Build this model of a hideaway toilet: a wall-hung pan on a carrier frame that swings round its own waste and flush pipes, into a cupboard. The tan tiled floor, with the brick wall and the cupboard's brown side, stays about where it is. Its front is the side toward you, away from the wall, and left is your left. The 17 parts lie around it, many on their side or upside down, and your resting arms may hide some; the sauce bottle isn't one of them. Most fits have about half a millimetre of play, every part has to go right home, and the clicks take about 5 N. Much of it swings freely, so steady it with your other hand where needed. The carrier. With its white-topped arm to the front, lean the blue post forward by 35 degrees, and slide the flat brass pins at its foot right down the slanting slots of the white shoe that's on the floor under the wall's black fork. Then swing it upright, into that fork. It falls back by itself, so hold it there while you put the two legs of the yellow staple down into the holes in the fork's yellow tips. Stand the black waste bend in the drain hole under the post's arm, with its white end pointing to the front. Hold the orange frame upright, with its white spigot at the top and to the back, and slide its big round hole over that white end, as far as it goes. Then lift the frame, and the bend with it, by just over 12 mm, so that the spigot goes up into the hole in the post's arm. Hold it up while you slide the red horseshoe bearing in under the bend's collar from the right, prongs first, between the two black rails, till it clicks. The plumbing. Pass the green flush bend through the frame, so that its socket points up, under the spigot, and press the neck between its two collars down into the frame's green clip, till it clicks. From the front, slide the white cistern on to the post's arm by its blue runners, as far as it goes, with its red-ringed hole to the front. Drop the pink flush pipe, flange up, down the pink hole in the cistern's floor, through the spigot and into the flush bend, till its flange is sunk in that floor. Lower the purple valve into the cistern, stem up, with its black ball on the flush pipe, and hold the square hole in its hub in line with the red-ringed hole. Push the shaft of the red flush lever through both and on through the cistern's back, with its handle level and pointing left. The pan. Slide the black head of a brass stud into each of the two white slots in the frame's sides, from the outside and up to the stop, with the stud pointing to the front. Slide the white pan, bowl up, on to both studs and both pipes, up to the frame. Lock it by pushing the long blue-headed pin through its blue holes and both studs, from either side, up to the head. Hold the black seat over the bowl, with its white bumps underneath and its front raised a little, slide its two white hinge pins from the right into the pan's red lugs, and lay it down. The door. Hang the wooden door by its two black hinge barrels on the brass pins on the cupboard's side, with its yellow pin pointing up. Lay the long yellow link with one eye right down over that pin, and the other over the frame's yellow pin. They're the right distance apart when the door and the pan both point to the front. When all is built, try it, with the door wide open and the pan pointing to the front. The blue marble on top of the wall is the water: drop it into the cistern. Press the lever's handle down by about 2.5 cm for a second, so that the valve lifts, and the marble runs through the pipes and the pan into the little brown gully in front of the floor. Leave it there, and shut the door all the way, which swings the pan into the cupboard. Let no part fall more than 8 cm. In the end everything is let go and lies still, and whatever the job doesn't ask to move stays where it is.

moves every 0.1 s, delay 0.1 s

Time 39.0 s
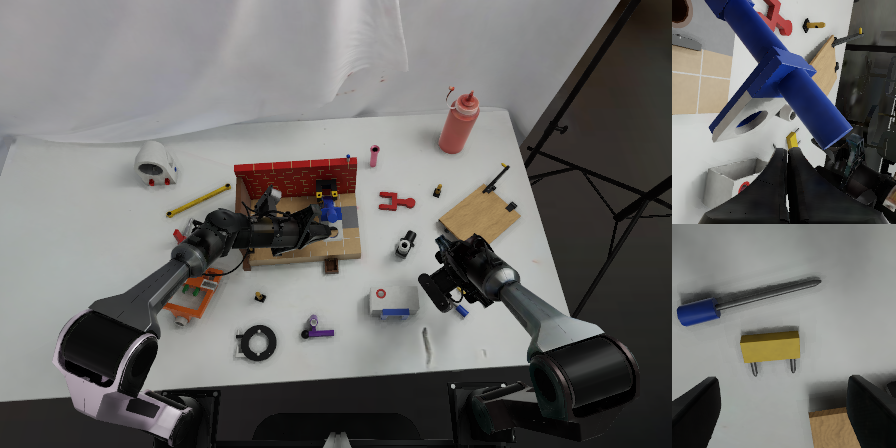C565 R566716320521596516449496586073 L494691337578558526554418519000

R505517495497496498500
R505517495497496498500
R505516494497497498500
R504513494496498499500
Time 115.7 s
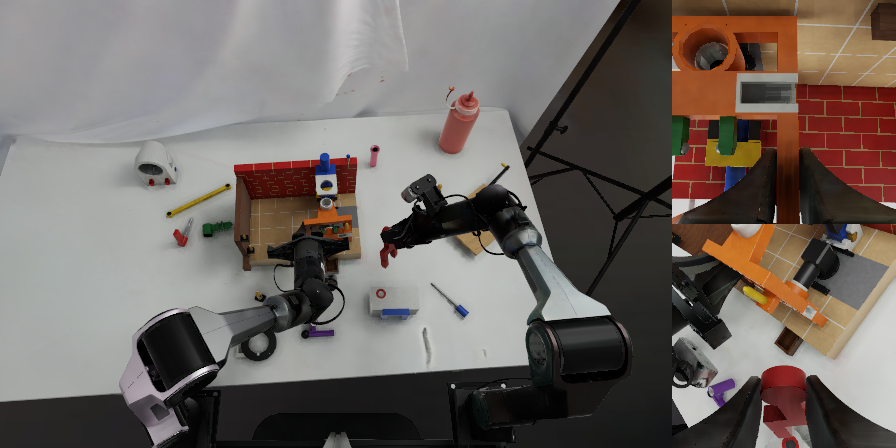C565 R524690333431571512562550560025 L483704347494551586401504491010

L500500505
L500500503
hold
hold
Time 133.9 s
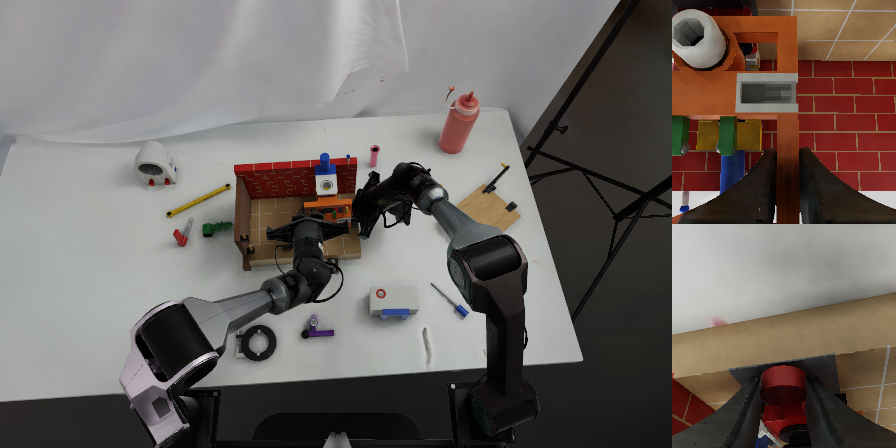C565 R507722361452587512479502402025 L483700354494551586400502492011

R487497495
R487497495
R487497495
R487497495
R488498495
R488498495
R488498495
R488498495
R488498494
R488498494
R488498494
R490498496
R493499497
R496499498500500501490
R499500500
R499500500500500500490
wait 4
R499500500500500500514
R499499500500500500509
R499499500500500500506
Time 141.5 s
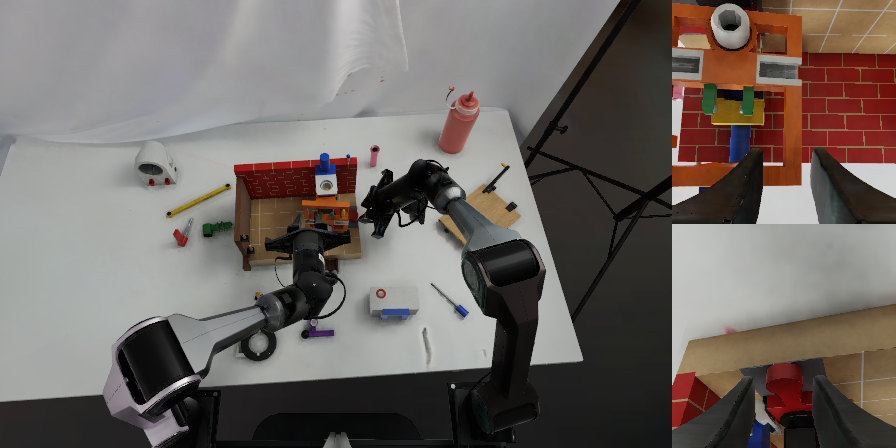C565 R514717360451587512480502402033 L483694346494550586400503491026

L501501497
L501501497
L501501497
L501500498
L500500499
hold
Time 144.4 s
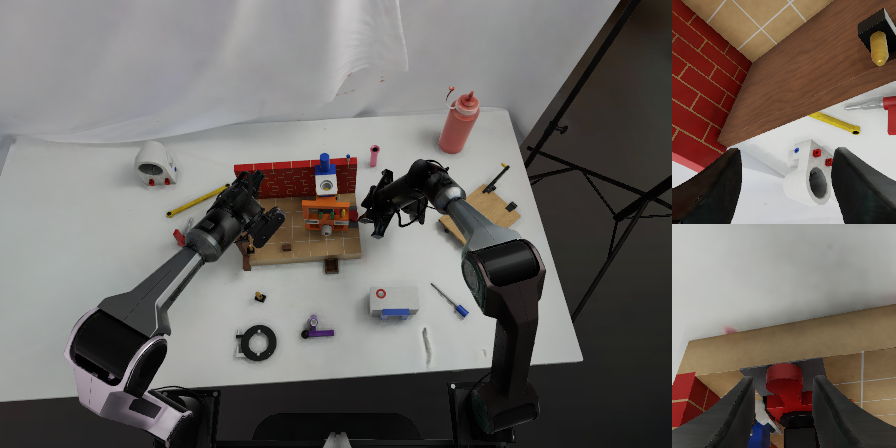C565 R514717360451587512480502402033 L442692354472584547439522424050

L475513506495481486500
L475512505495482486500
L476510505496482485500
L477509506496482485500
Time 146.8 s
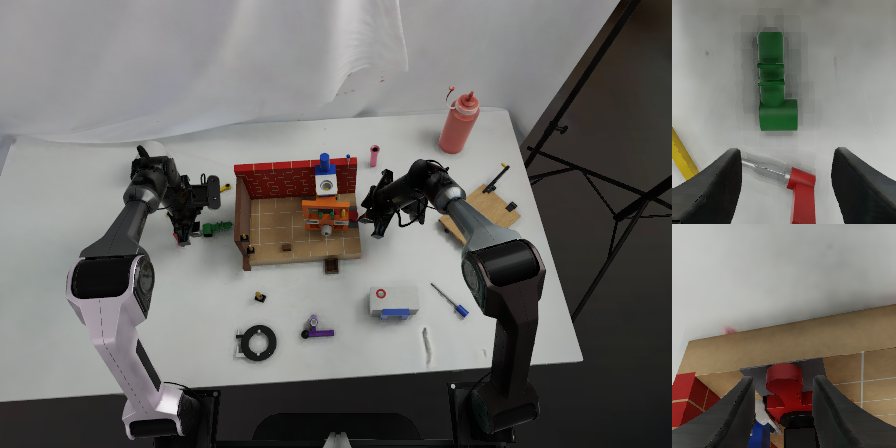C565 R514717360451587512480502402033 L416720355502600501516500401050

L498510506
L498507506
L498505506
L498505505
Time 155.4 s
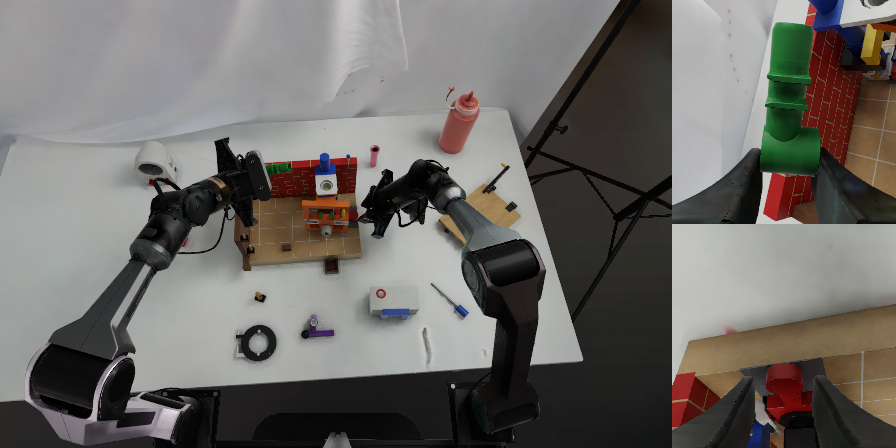C565 R514717360451587512480502402033 L462673362537563569529563427027

L541483489506499484490
L541483487505499483490
L538484487505498483490
L536484485504497482490
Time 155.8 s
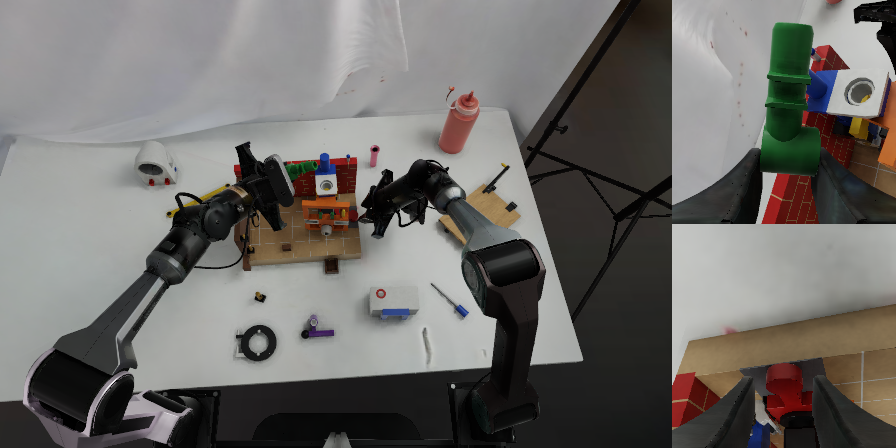C565 R514717360451587512480502402033 L476668358547551572538562431027

L535483482504497482490
L529485483503497485490
L527486480502496484490
L527486477502495482490
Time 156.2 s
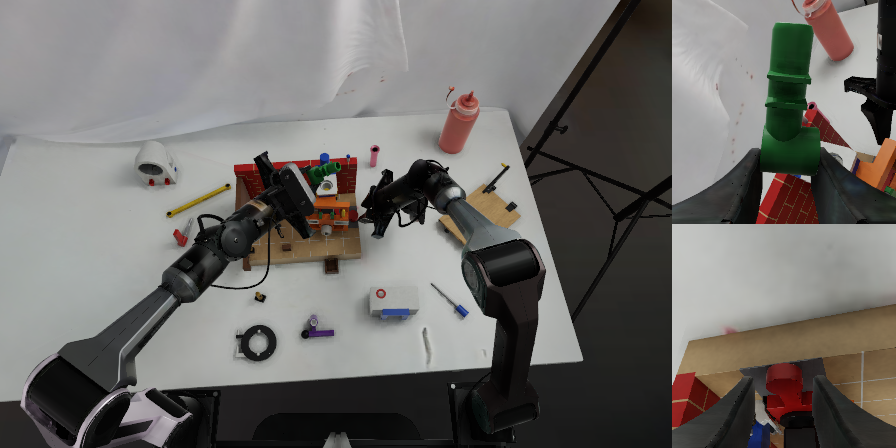C565 R514717360451587512480502402033 L488663353554539575551556434027

L521489481501495485490
L518491477499493483490
L517492472499492482490
L511495479498493486490
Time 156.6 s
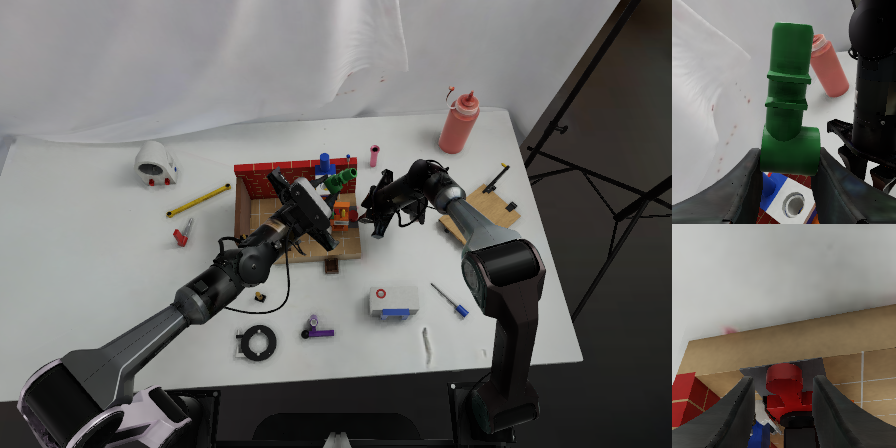C565 R514717360451587512480502402033 L498658343556528578565544438027

R498490495500502503500 L505498476496491486490
R496480491499504506500 L503501470495490485490
R493468486499506510500 L498509464493487485490
R491460484498507513500 L492515464492486486490
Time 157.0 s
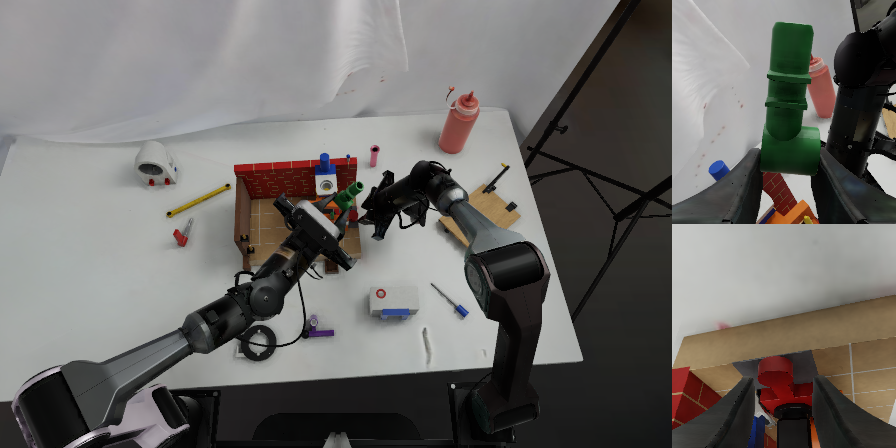C565 R514714358449585512478501403033 L501658335553523581575532442027

R492466486498506511500 L490515474493488490490
R493466484498506511500 L487518480494489493490
R493464481497506512500 L487520482495490495490
R492462479497507513500 L486523481495490496490
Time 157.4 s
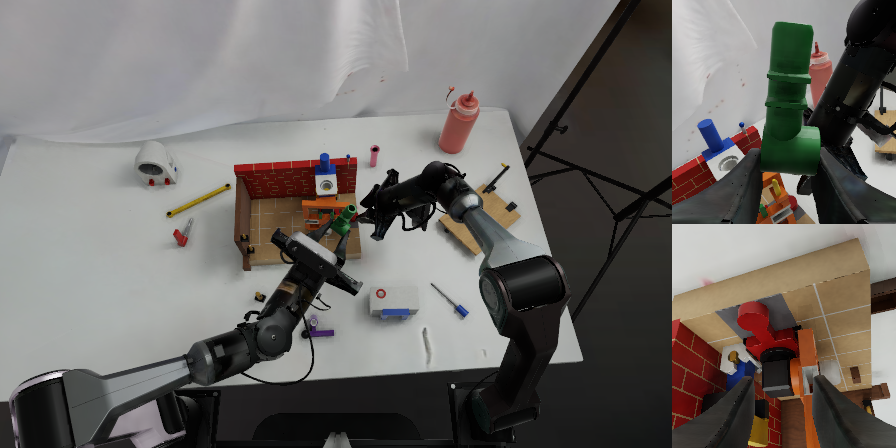C565 R512703353441579515471497404033 L499662325546523586584519450027

R492460478497507514500 L487522485496492497490
R492460477497507515500 L489521489497494498490
R493461477497506515500 L491520492498495499490
R493461476497506515500 L494514495499497500490
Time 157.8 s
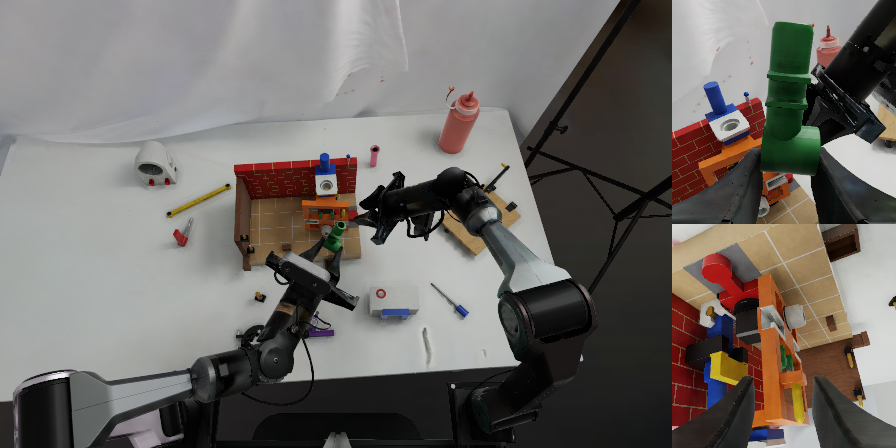C565 R510690346431570519465491407033 L495668320540525588589513456027

R494461475497506516500 L496510498
R494462475497506515500 L498507500
R494462474497505516500 L498506500
R495462473497505516500 L498506500
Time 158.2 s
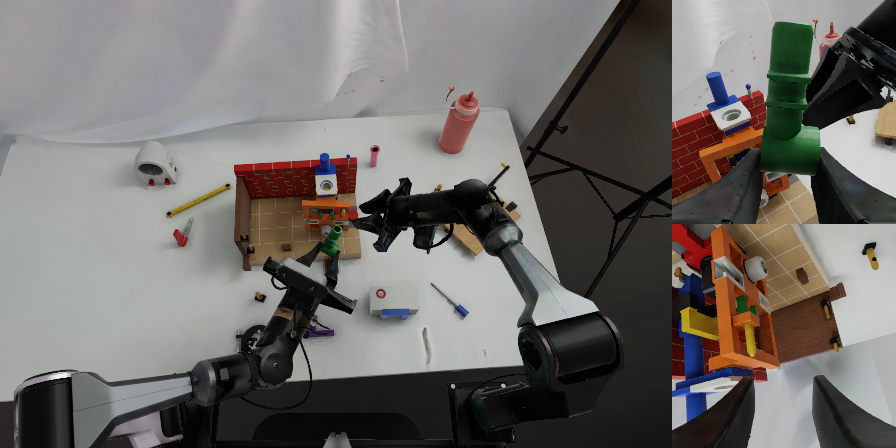C565 R509678338423559522461483409033 L494670319539526588589511457027

R496463473497505516500 L499506500
R496463472497505517500 L499505500
R497464473497504517500 L500503500
R497468475498504515500 L499502500
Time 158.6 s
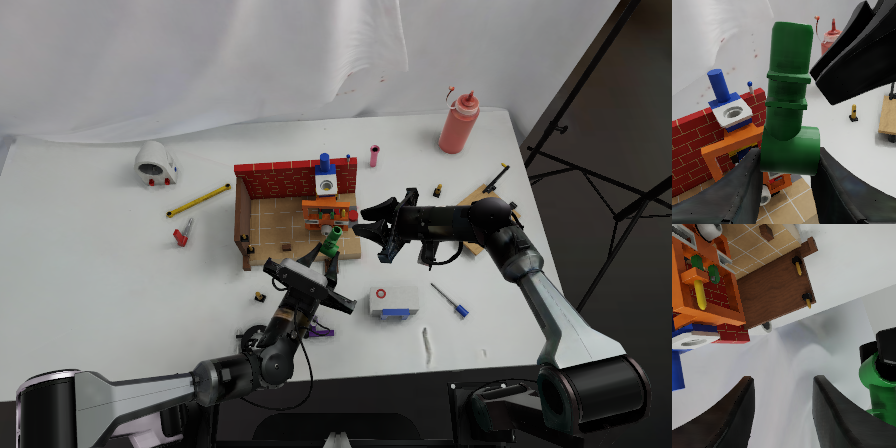C565 R508667329415547526459475412033 L494671319539526589590513457027

R498478484498502510500
R498482487498502509500
R499483487498502509500
R499483486498502509500
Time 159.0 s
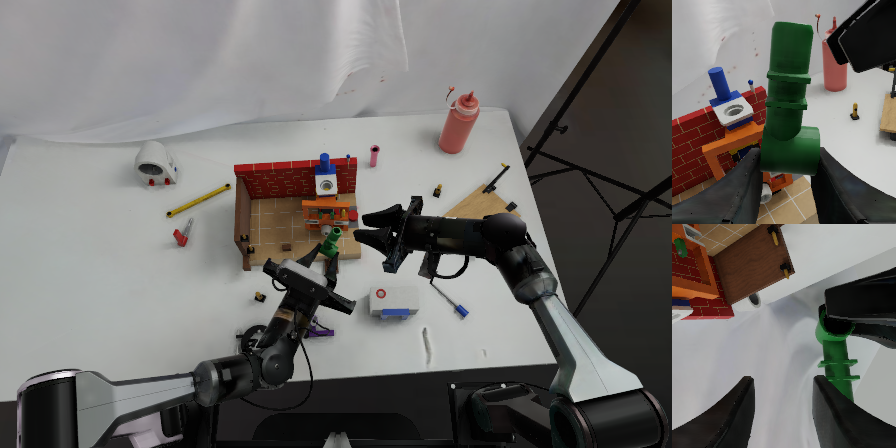C565 R508660324412538529459470414033 L494671319538526589590513458027

R499484487498501508500
R499488491498501507500
R496491493499501506500
R494492495499500505500
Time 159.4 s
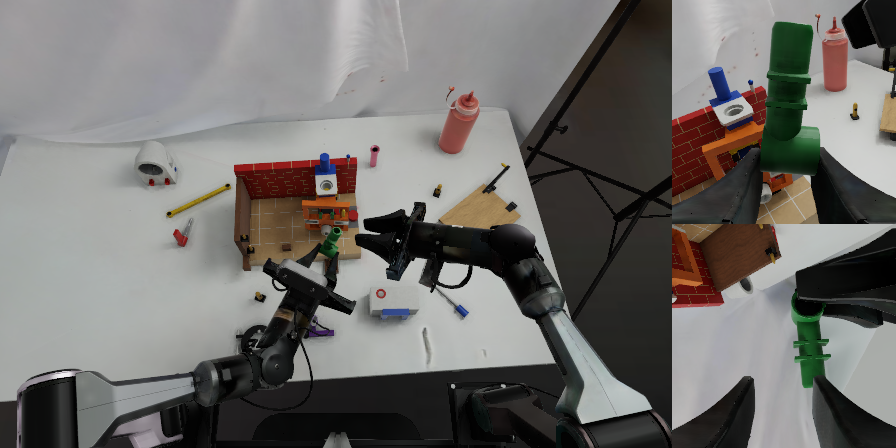C565 R508656320410532530460467415033 L494671319538526589590513458027

R492492496499500505500
R491493496500500505500
R490493496500501505500
R493494498500501503500
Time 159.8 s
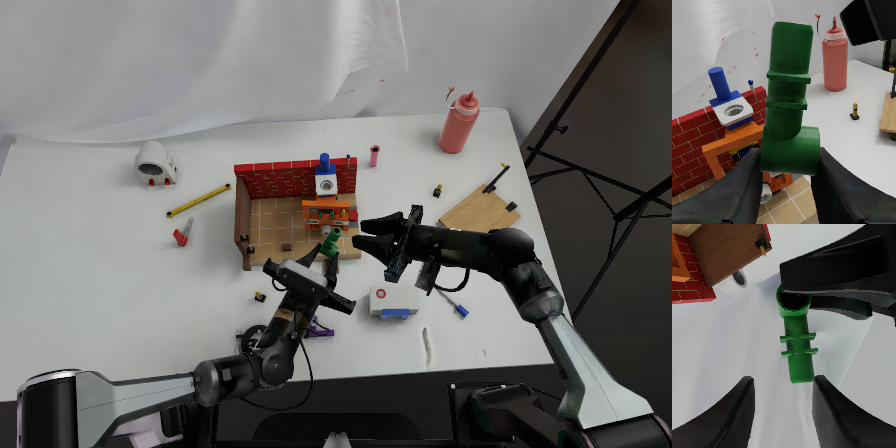C565 R507655319409529530461464415033 L494671319538526589590513458027

R496495499
R497496500
R498496500
R498496500
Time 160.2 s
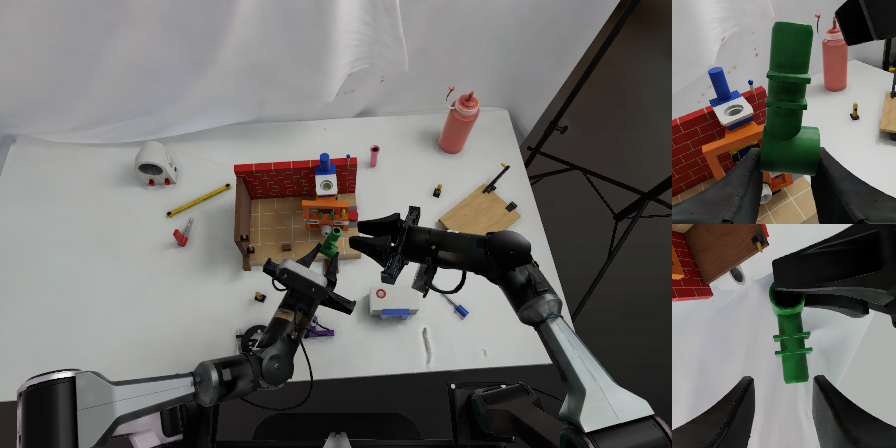C565 R506654319409528530461464415033 L494671319538526589590513458027

R498496500
R498496500
R499497500
R499498500
hold
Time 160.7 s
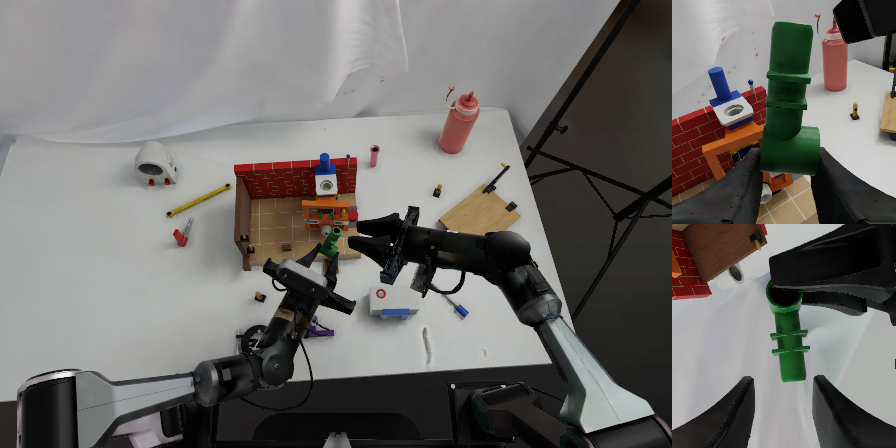C565 R505654318409527530461464415033 L494671319538526589590513458027

hold
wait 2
R493500500505500498500
R488500500508500497500
R487501500510500496500
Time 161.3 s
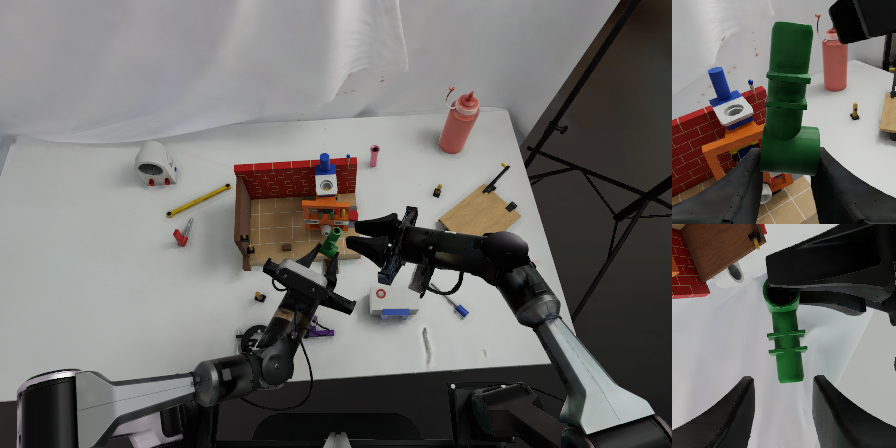C565 R504654318409527531461465415033 L494671319538526589590513458027

R489502502508500497500
R491503503504500498500
R493503504
R493504505
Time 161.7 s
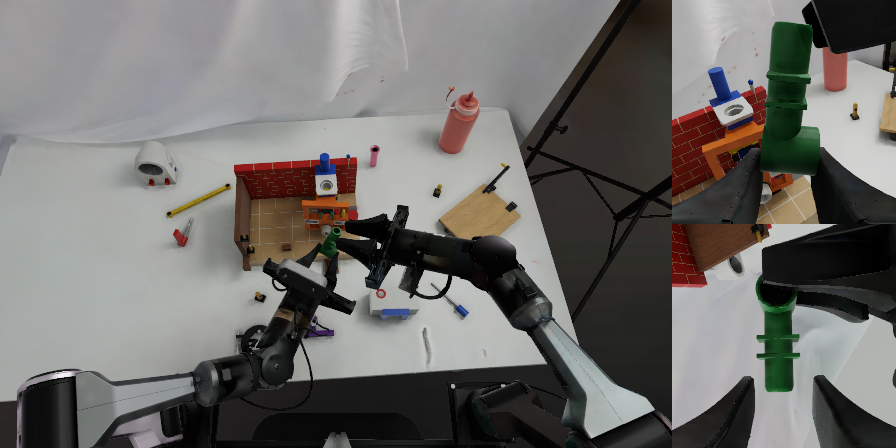C565 R500653318409527533460472413033 L494671319538526589590513458027

R492505506
R491506506
R494505505
R496504505
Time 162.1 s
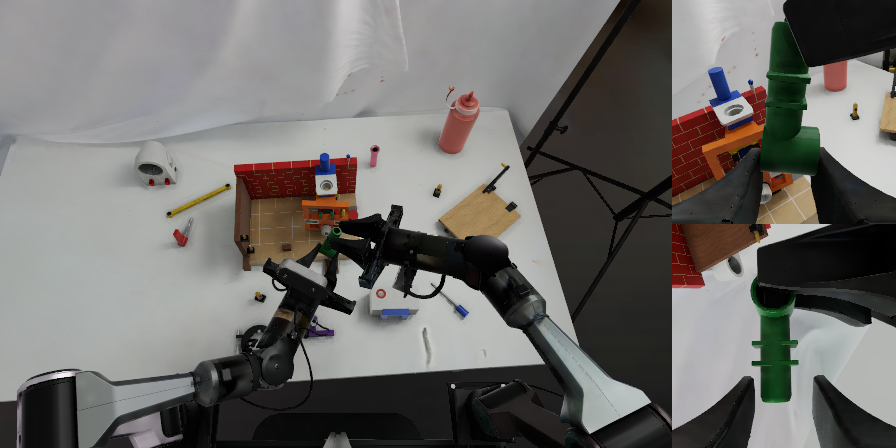C565 R498654318409527533460472413033 L494671319538526589590513458027

R498503504
R499503504501500499467
R499503503501500499467
R498503502501499500482
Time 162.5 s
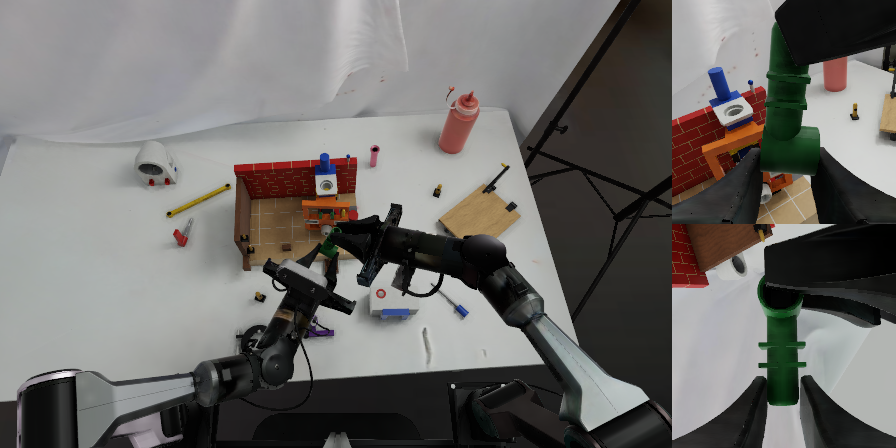C565 R498654319410527534459473413018 L494671319538526589590513458027

R498502500501499500484
R499502500500499500484
R499502500500499499484 L502500499
L502500499
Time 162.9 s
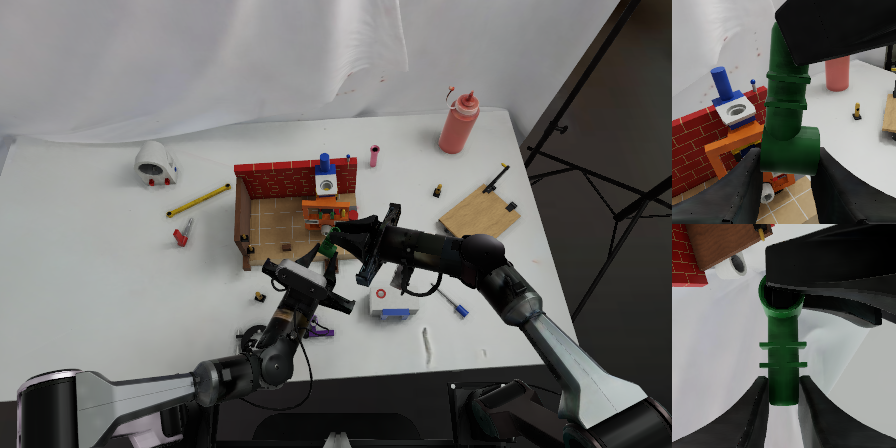C565 R497655320410526534459473413017 L493671319538526589590513458027

L502500499
L502500499
L502500499
L502500499
L502499499
L502499499
L502499499
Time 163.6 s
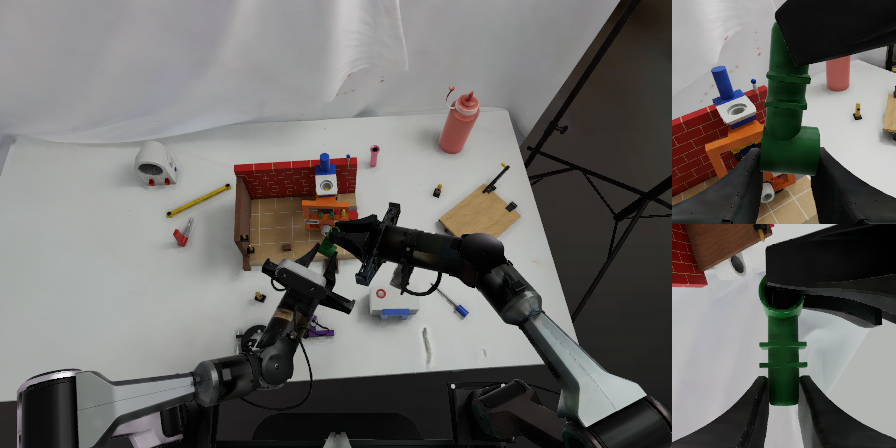C565 R497655320410527533460473413017 L493672319537526589590513458027

L502499499
L502500499
L502499499
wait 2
L502499500501500500517
L501499500501500500517
L501499500501500500513
R501498500 L497501502
R501497501 L495502503
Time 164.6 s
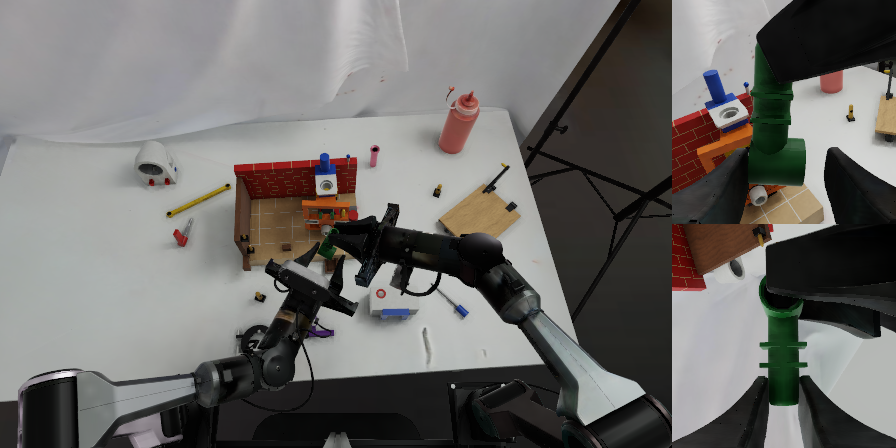C565 R497656319410528532460474412017 L495671319539526588589513457042

R501498501 L495502503
R501498501 L496501503
R501498500 L496501502
R501498500 L496501502
L493499494
L491499488
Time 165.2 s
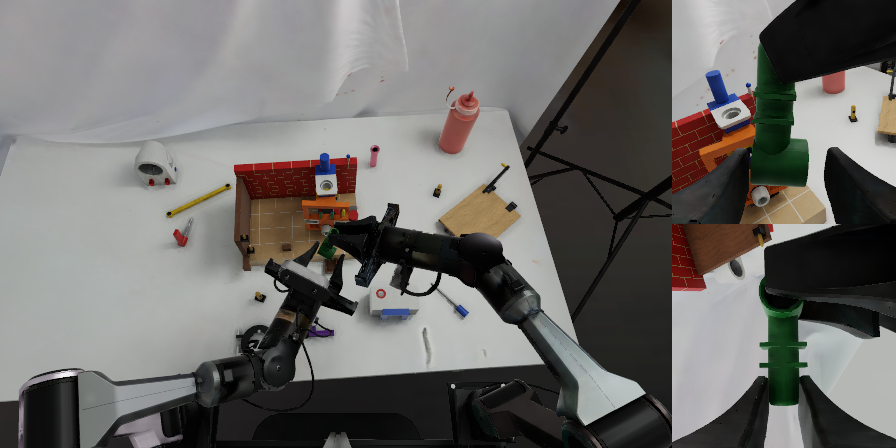C565 R497656319410528532460474412017 L494671319538525589589513457042

L491497484499500500500
L493496488
L494496489
L494496490
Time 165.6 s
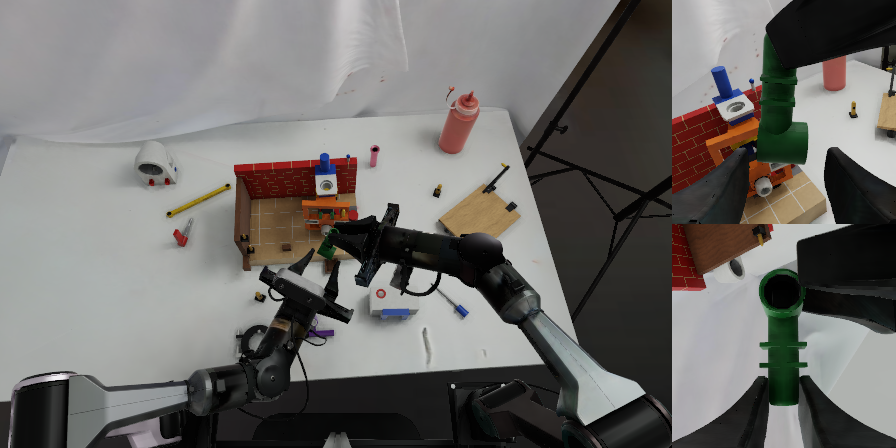C565 R497655319410528533460473412017 L492671315538525589590514458042

L494496489
L494497490
L494497490
L494497490
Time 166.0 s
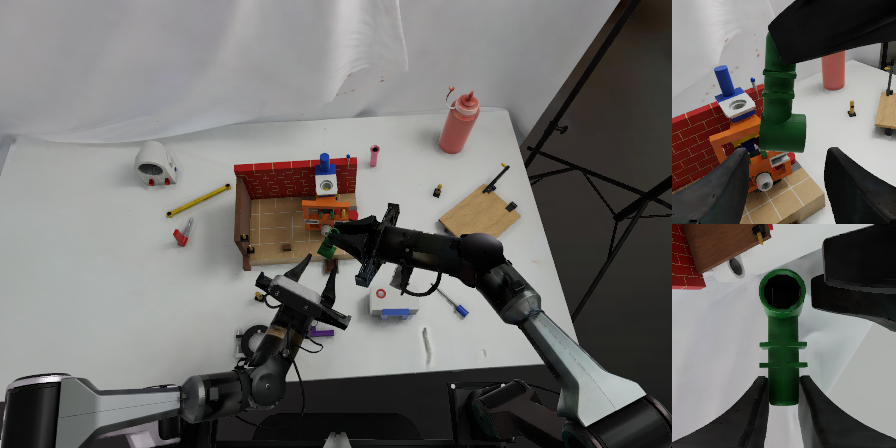C565 R497655319410527533460474412017 L491670312538525589590514458042

L495497492
L497498494
L498499496
L498499497
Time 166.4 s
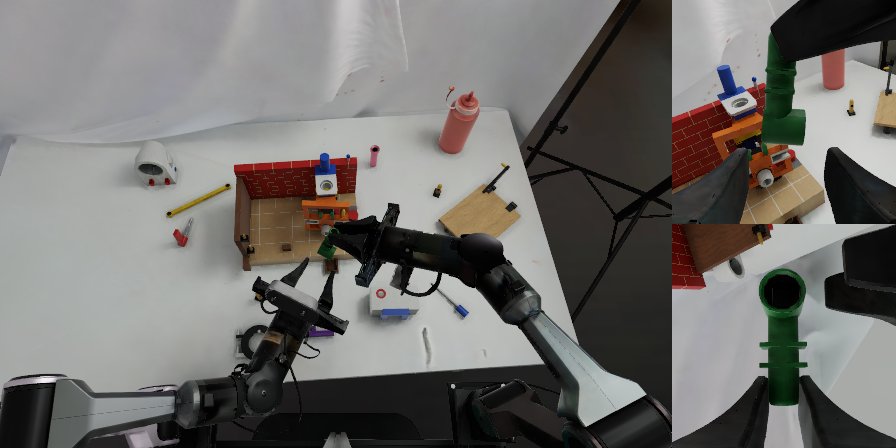C565 R497655319410527533460474412017 L490669311538525589590514458042

L498499498
L498499498
L499500498
hold
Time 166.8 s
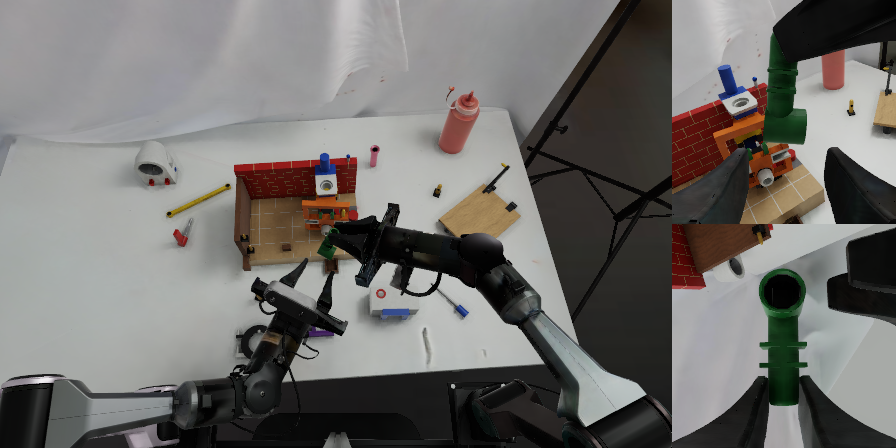C565 R497655319410527533460474412017 L490669310538525589590513458042

hold
hold
hold
L498489505501498499519
L496479510502497498519
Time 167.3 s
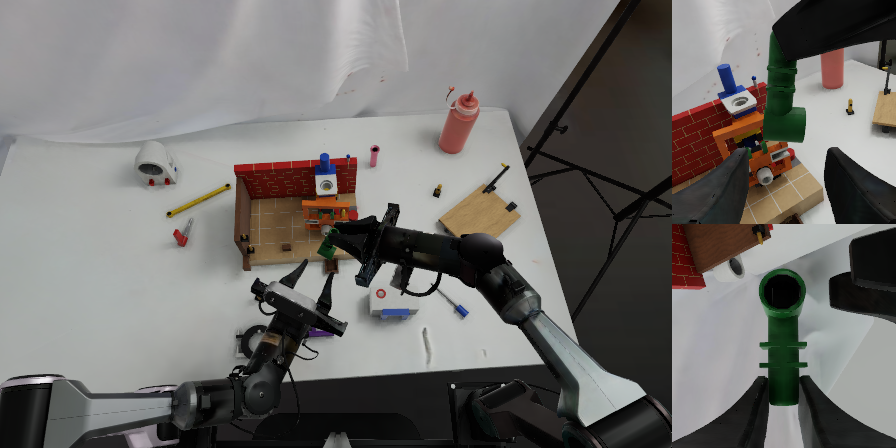C565 R497655319410527533460474412017 L490669310538526589590513458047

L493467515504495496509
L492459518504494495500
L492463516504495495500
L492463517504496496500
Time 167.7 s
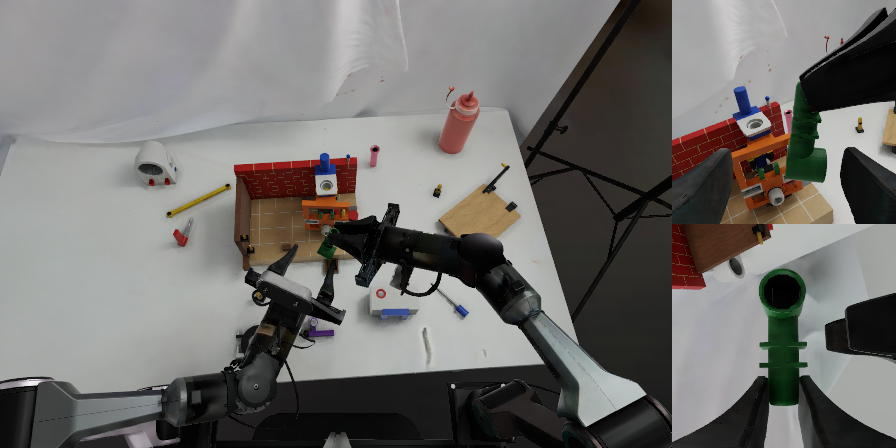C565 R497655319410527533460474412017 L488660314535521591592512462061

L492461519504497496500
L493458520505498496500
L503463525505503497500
L511469530506508499500
